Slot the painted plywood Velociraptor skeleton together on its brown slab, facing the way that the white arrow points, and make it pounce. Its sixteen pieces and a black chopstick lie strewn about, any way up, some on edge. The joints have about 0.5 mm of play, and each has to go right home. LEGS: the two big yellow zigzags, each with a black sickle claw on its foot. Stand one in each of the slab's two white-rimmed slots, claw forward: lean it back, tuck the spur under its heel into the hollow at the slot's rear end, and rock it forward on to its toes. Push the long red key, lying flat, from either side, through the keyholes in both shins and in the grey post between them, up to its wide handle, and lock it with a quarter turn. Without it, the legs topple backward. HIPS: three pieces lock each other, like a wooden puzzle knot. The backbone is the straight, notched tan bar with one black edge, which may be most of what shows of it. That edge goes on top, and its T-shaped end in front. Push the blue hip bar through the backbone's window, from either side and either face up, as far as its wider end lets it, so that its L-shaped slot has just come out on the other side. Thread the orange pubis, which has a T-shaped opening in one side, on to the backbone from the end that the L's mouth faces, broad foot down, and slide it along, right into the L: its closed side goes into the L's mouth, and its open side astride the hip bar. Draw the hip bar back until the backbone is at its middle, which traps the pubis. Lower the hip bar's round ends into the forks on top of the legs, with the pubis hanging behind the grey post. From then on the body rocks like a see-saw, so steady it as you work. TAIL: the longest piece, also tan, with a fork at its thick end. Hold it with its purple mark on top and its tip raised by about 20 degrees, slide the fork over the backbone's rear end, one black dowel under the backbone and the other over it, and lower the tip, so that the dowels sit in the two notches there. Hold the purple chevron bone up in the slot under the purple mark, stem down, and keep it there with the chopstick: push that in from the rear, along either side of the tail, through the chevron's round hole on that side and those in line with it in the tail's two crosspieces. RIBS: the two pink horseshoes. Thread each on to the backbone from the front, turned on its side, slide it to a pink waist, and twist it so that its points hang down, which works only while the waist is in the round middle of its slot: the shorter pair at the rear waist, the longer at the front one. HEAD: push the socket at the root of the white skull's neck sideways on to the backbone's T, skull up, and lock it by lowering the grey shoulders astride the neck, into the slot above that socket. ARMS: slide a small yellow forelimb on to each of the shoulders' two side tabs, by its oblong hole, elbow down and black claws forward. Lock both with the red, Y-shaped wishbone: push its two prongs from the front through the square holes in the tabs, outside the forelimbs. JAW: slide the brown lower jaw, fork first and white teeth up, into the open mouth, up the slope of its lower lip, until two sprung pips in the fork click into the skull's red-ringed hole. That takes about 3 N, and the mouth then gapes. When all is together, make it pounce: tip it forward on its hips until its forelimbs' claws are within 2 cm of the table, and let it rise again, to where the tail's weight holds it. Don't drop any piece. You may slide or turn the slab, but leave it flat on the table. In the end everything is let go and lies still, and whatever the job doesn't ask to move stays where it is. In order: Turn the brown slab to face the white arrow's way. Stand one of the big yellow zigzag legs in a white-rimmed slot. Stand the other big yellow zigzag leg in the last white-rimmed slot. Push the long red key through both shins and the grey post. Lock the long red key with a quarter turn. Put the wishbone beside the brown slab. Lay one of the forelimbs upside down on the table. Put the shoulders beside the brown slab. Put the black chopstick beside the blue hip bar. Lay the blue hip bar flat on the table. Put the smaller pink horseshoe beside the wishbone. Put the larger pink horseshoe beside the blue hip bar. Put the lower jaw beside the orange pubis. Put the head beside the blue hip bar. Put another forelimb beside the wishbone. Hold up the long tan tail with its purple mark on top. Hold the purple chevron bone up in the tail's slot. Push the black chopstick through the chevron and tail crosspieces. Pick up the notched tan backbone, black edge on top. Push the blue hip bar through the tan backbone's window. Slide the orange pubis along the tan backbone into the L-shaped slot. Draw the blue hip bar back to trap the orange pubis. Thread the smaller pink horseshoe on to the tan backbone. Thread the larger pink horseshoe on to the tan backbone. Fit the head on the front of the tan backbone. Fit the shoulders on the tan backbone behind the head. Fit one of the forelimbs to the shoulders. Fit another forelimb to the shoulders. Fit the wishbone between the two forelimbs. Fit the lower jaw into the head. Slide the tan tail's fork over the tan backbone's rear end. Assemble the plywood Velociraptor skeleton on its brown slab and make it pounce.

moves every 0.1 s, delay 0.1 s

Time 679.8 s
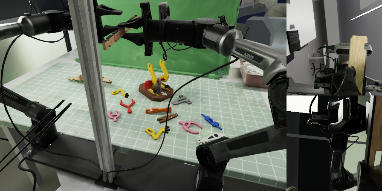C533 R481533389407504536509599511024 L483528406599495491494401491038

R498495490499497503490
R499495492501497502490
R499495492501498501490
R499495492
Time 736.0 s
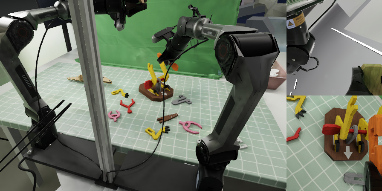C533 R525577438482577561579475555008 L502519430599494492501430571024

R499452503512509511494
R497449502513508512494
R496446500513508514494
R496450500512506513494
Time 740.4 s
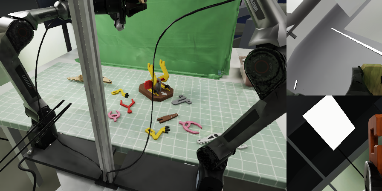C533 R486474395418483555533565568008 L502519430599494492501429571024

R488509495498497496494
R491506495499498497494
R493503496499498498494
R494504497
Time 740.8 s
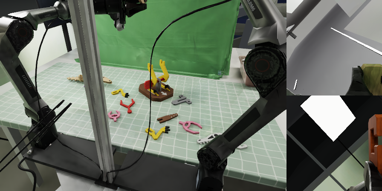C533 R482478393415489552533567567008 L502519430599494492501429571024

R494504497499499498494
R495504497500499497494
R495503498500499498494
R497501498
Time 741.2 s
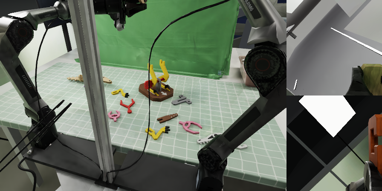C533 R479480392414492551533567566008 L502519430599494492501429571024

R500499498
R501498499
R502498499
R502498499
R502498499
R502498499
R502498499
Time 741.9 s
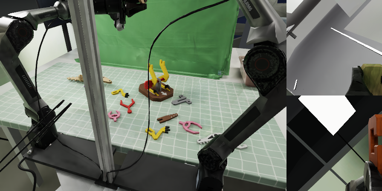C533 R478481392414493550533567566008 L502519430599494492501429571024

R501498499
R501498499
R501498499
R501498499
R501498499
R501498499
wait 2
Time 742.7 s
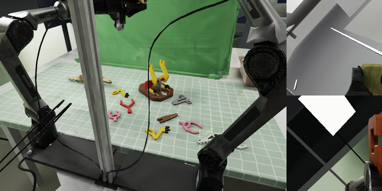C533 R478480392414492550533567567008 L502519430599494492501429571024

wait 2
R498507498
R495513496
R496512497
R497510497
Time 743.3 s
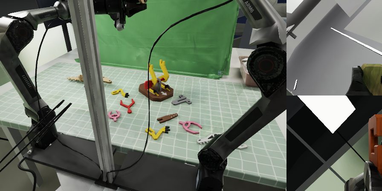C533 R477483391413494549533567567008 L502519430599494492501429571024

R499509496500501501494
R499509496
R500507497
R501505500
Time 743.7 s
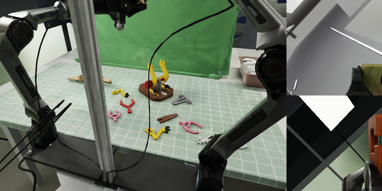C533 R476487390413495550534566567008 L502519430599494492501429571024

R503505502
R503503502
R503503502
R504504503
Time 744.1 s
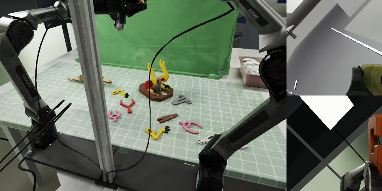C533 R475489390413495549534566567008 L502519430599494492501429571024

R504503502
R504501502
R504499501
R503498501
